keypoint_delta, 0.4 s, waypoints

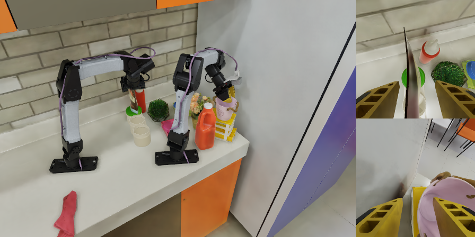R 259 646 956, 58 71 -40, -45 -13 -88, 47. L -222 631 1018, -18 80 58, 95 -1 32, 55. Camera 848, 0 63 78, 100 -1 0

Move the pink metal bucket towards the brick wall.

R500505498497500496501501504 L493492495507495507499499503
